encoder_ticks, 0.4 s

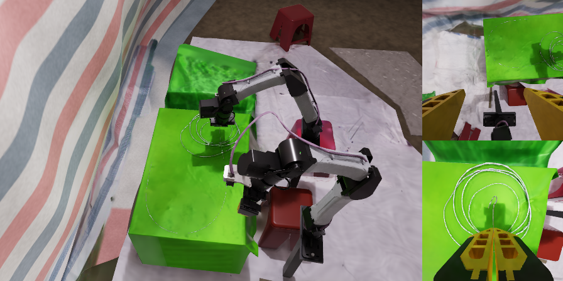R joints 18 118 97 -65 22 96, 406 -162 86, 16 -33 -93, -97 -22 -9, 0. L joints 14 77 98 -84 7 10, 272 275 302, 45 -2 -89, 2 -100 3, 94. Camera 283 762 1192, 10 -60 -80, -99 -17 0
2253,3395,3147,1306,2294,3138,0,2205,2929,3162,1088,2129,2166,94

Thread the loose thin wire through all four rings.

2345,3239,3107,1344,2497,3175,0,2205,2929,3162,1088,2129,2166,94
